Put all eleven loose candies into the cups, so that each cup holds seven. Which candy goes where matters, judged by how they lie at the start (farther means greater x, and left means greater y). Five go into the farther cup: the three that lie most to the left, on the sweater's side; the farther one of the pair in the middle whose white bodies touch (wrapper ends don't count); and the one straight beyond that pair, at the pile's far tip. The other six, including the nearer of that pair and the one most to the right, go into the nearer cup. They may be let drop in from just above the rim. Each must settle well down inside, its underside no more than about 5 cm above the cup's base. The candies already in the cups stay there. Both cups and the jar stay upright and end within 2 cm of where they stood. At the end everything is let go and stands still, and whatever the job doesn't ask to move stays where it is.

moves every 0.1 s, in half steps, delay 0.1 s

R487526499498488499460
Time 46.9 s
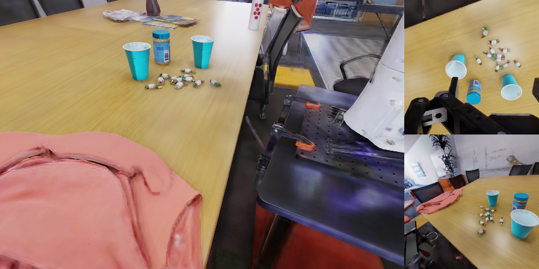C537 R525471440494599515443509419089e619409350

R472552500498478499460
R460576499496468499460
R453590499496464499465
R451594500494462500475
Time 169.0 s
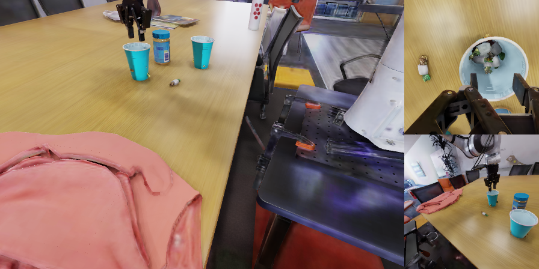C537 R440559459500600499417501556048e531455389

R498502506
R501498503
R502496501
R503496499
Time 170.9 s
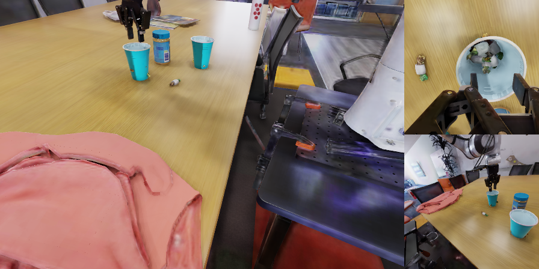C537 R440560460500600499417501555048e531456390

hold
hold
hold
R522494494
R547486484
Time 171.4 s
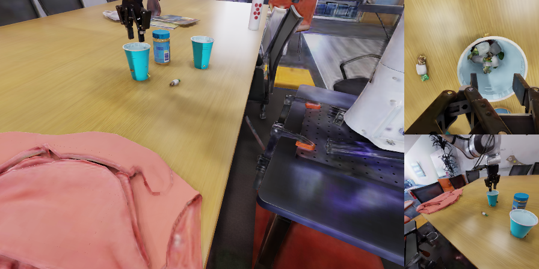C537 R440560459500600499417501556048e531455389

R572484477
R586480468500500500500
R595484462
R601490463
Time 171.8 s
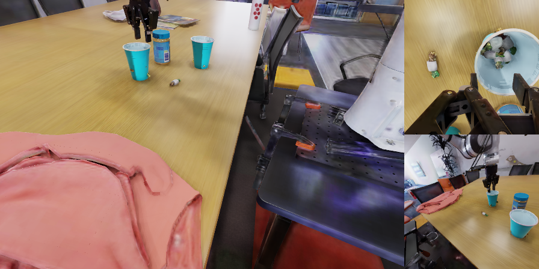C537 R448559457500600499418501557048e534448387

R602500465
R601510469503500499500
R594524475
R588534479
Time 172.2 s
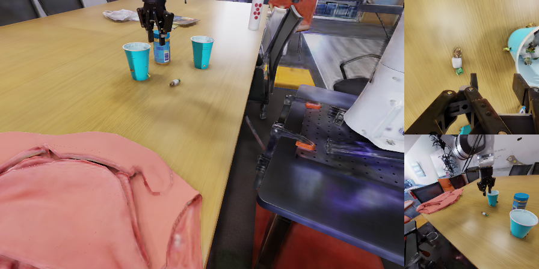C537 R461560452501600499418501557048e540438384

R574548487
R561558492
R541566499503500503500
R525574503
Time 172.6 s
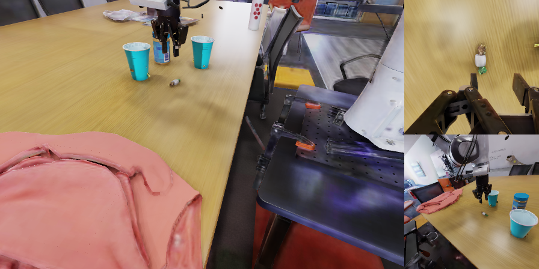C537 R472568448502600500418502557048e542435382

R507580509
R498584516
R491570522
R490564526
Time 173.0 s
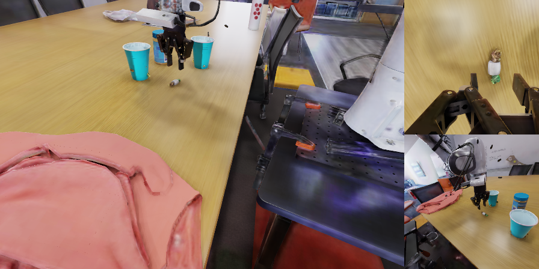C537 R476578445502600500418502557048e540437383

R484554528
R482546529
R481542531
R481538531
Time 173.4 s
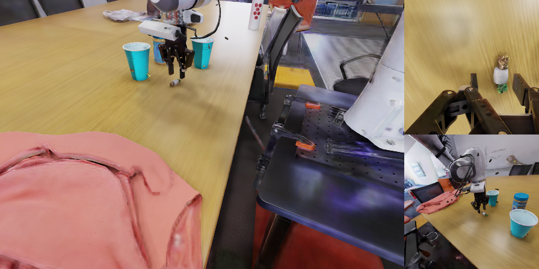C537 R476585445502600500418502557048e538441384

R481530531
R481528531
R482528529
R483528527
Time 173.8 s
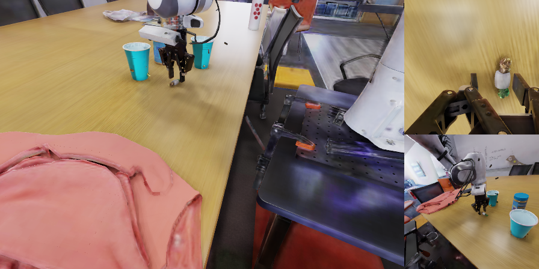C537 R476588445502600500418502557048e536443385

R484528528
R485528526
R484522528
R484518528
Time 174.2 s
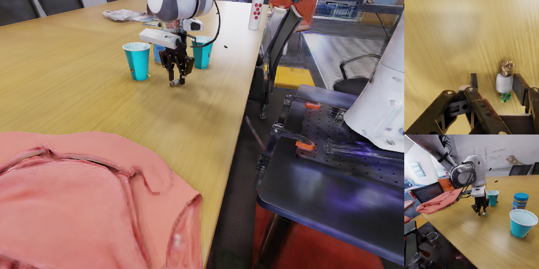C537 R477590445502600500418502557048e536444385

R484514530
R484512530
R484512530
R484512528
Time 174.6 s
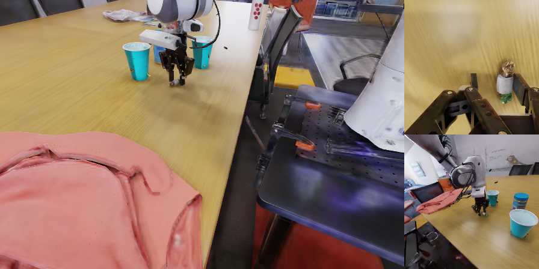C537 R476591445502600500418501557048e535445386

R486512525
R491510518
R494506510
R497502503
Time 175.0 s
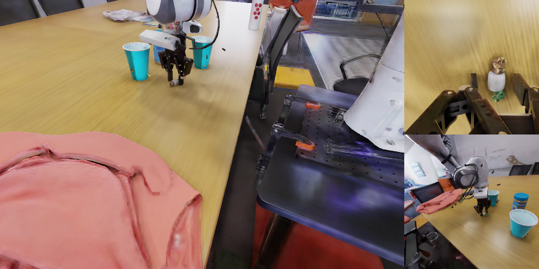C537 R475593448500600500418500558048e534447387

hold
R501496496
R501494496
R503496497
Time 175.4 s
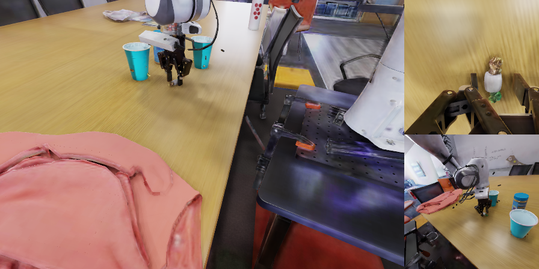C537 R474593449500600500418500557048e534448387

R503496497
R504496495
R504496495
R504496495
R504496495
R504496495
R503496497
R503496497
R505496498
R505496498
R504496500
R503496499
hold
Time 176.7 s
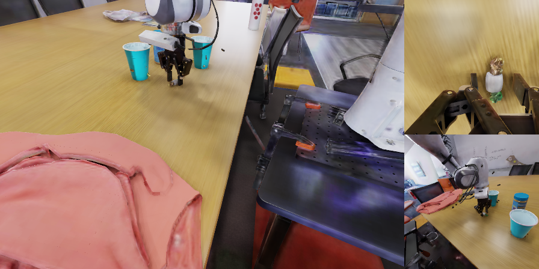C537 R474593448500600500418500557048e534448387

hold
hold
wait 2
R499502502500502500460
R499502502500502500460
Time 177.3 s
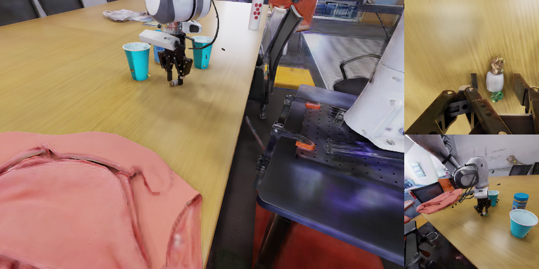C537 R475592448500600500418500557046e534447387

R499502502500502500460
R499502502500502500466
R500502500500502500475
R498502499500502500482
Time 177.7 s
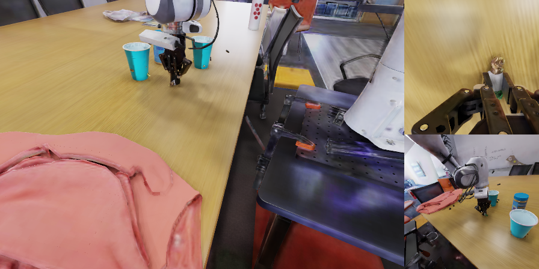C537 R475592448500600500418500558019e534447387

R498502499500502500482
R498502499500500500482
hold
hold
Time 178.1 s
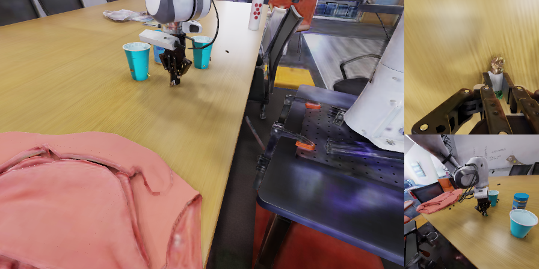C537 R475592448500600500419500558019e535447387

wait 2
R503464508
R507428516500498500490
R515396532500482500490
R523374544500468500490
R535380548501458498490
R542396551499456497490
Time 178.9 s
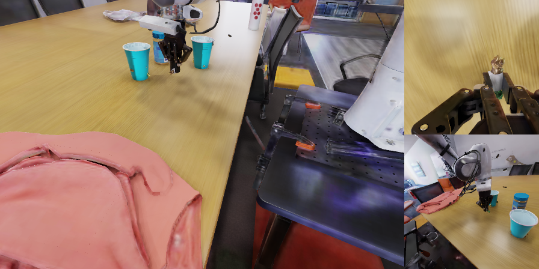C537 R475580453500600501415499552019e538442386

R546416553498458499490
R547430555498458499490
R546440562501458498490
R546444563501458498490
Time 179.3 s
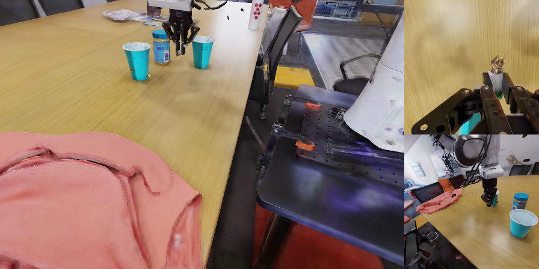C537 R480567461500600500407500536019e545435388

R542448568501458498490
R540450572500458500490
R539458580500458500490
R538464582500456500490
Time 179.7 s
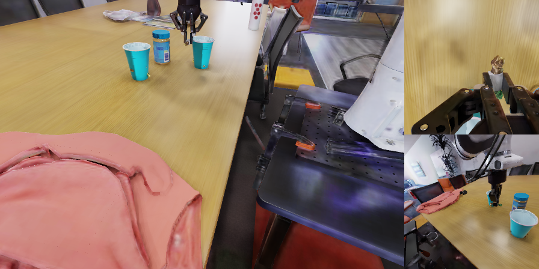C537 R486561470500600500402500518019e549432391

R539476585500456500490
R537484586502456501490
R533496584503460499490
R527506578503464499490
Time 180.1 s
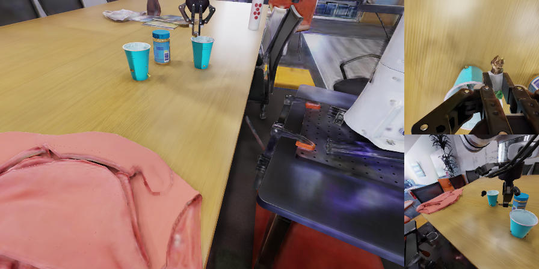C537 R493556481500600499400500500019e553432396

R522514569501468498490
R512516552501476498490
R507518546501478498490
R505516541503480499490
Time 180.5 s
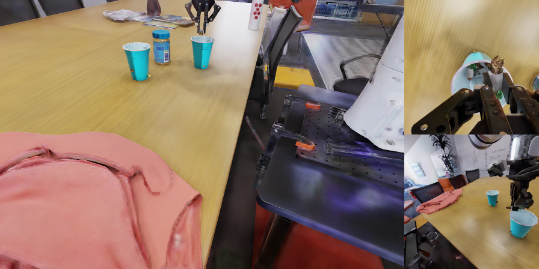C537 R497557488499600499401499488019e554434400

R504516538503482499490
R506514539503484499490
R506514539503484499490
R507514537503484499490
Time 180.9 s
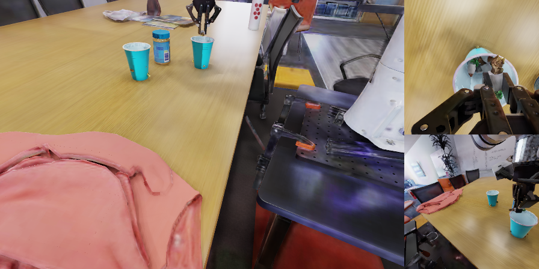C537 R498558491499600499402499482019e554436402

R507514537503486499490
R507512535501486496490
R505510530501488496518
R500508526501490498518
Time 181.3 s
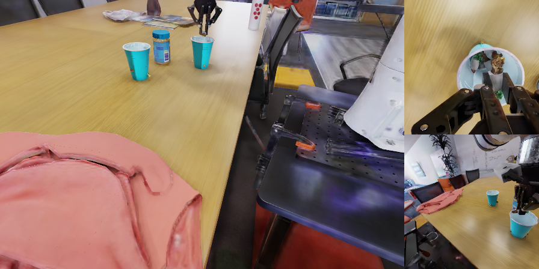C537 R499559493500600499402499478019e554437404

R500506522503492499518
R499506519503494499510
R499506519503494499500
R501506520503494499500
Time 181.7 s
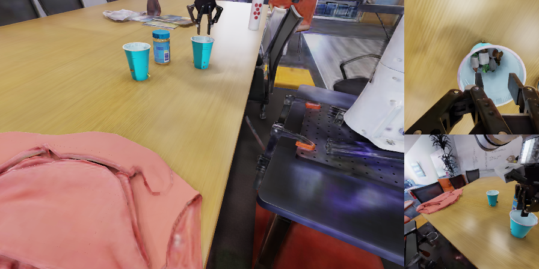C537 R499559494500600499403500477037e554438404

R500506517
R501506513
R499504508
hold
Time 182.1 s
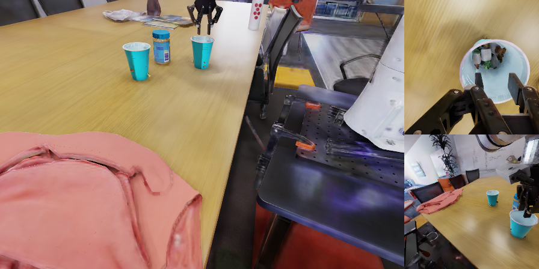C537 R499560496500600500403500475037e554439406

hold
hold
hold
hold
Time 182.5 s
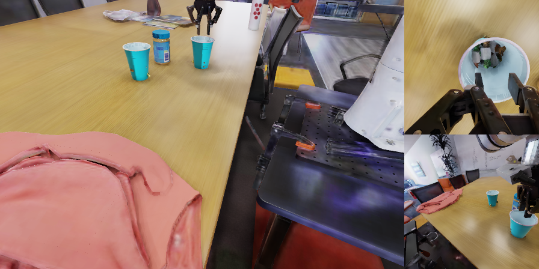C537 R499560496500600500403500475037e554439406

hold
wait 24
R506472491500500500540
R510444487500500500540
R514418480500500500540
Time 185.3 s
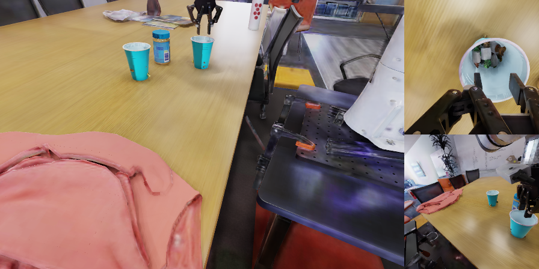C537 R499559496500600500403500475044e555438405

R519402473498500499540
R524396467496500499531
R525398465496500499522
R521428470497500497513
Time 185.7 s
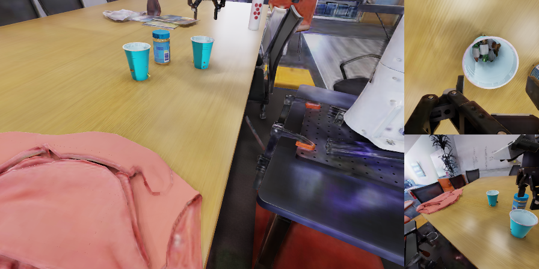C537 R500546494499600501403499475081e558431401

R515460478
R510488485
R508504490
R506508496
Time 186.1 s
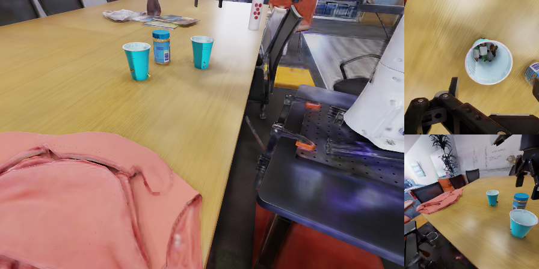C537 R502538492499600501403499475089e562426397

R504504500
hold
hold
R499498504
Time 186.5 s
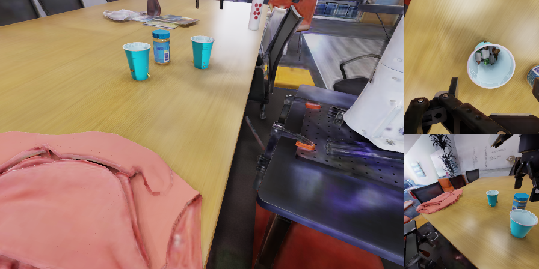C537 R503539491500600500403500475089e562426397

R496498505
R496498505
R496500505
R498502506
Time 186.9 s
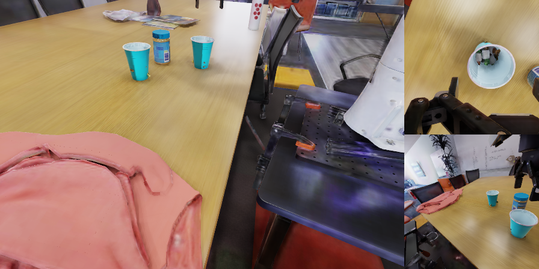C537 R503539491500600500403500475089e562426397

R499504504
R499504504
R499504502
hold
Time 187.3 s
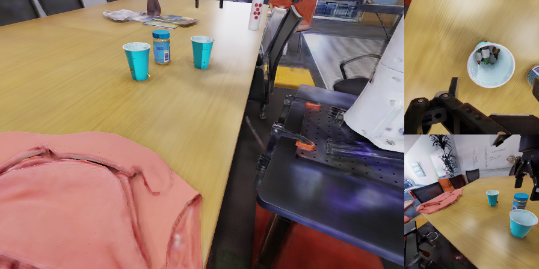C537 R503539491501600500403501475089e562426397

hold
hold
hold
hold
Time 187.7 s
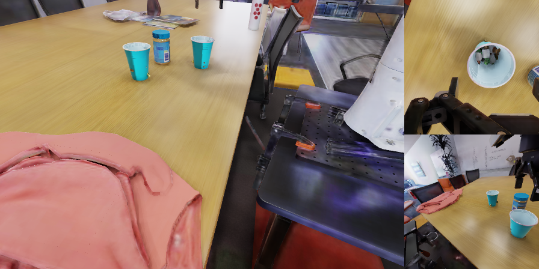C537 R503539491501600500403501475089e562427398

hold
hold
hold
hold
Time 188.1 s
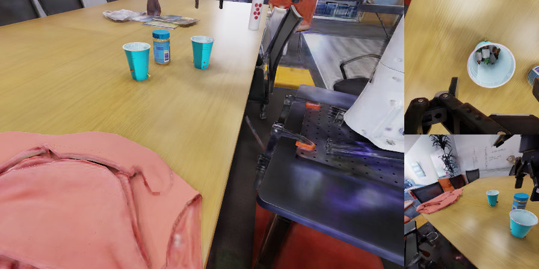C537 R503539491501600500403501475089e562427398

hold
hold
hold
hold
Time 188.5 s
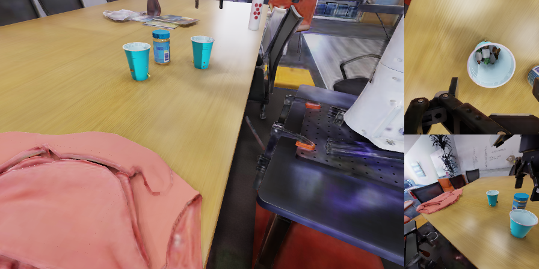C537 R503539491501600500403501475089e562427398

hold
hold
hold
hold
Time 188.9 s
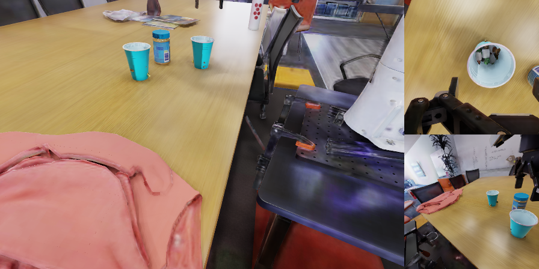C537 R503539491501600500403501475089e562427398

done
